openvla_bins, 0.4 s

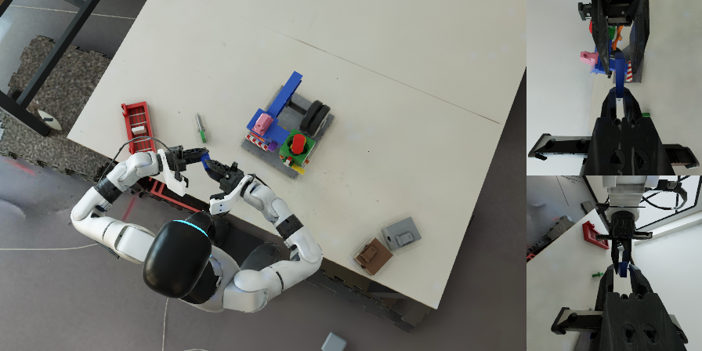R -145 -25 1270, -83 -48 29, 12 -65 -75, 26. L -158 -59 1296, 92 -21 34, -13 66 74, 10. Camera 1398, 0 -23 -97

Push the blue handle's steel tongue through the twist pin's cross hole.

128 129 128 128 127 128 0 128 128 128 128 128 128 0
